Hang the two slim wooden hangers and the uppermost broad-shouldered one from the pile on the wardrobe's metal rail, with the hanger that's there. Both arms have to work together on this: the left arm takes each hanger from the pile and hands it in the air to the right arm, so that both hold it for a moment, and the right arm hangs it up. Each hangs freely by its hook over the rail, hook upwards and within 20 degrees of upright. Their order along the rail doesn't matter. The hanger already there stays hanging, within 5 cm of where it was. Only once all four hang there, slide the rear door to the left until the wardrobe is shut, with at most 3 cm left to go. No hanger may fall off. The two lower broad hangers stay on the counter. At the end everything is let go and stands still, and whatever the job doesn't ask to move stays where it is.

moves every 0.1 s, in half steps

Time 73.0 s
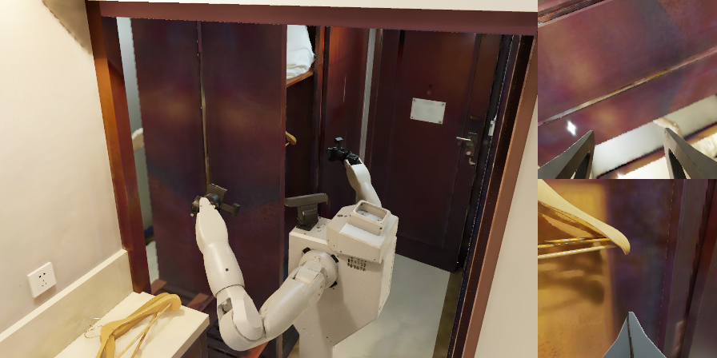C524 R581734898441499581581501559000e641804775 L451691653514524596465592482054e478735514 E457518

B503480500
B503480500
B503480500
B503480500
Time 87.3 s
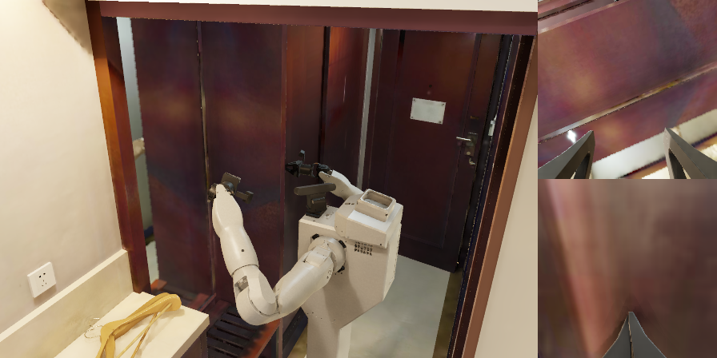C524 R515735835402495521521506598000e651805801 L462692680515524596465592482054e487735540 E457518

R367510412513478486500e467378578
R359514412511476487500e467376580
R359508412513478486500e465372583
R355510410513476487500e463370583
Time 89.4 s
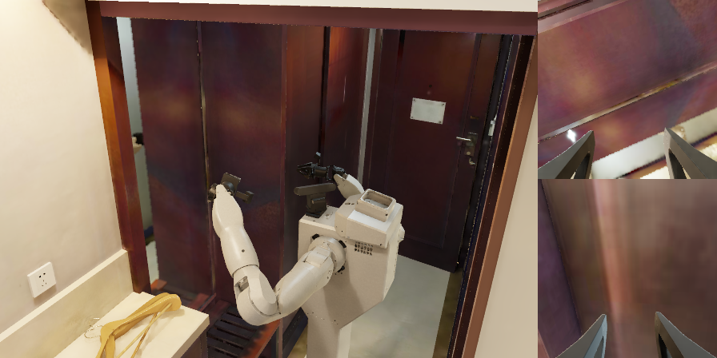C524 R536735826403494522522507597040e659815786 L462692679514524596465592482054e488735540 E457518

R534512482499500497513
R513512494499500497507e524492481
R506504500e520488490
R500506500
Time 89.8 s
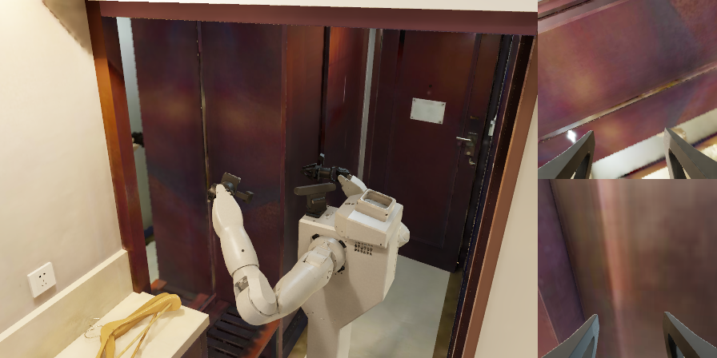C524 R540737826403495523523508597049e664815781 L462692679514524596465592482054e488735540 E457518

hold
hold
hold
hold
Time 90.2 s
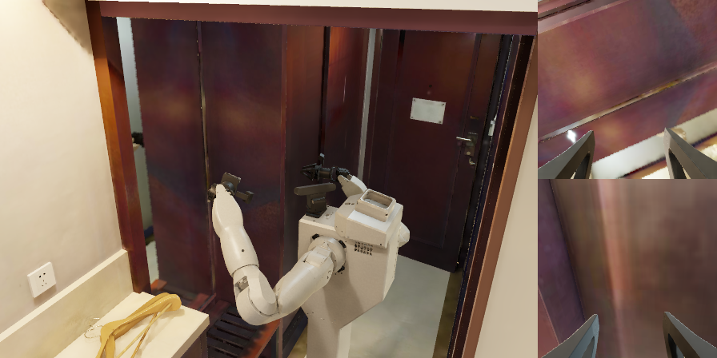C524 R540737825403495523523508597049e664815781 L462692679514524596465592482054e487735540 E457518

hold
hold
hold
hold
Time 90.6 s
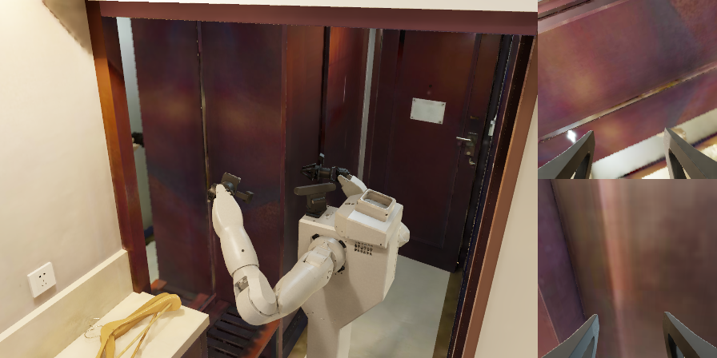C524 R540737825403495523522508597049e664815781 L462692679514524596465592482054e487735540 E457518

hold
hold
hold
hold
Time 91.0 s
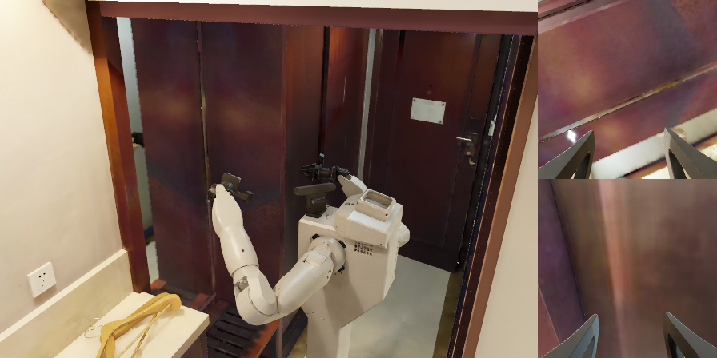C524 R540737825403495523522508597049e664815781 L462692679514524596465592482054e487735540 E457518

done
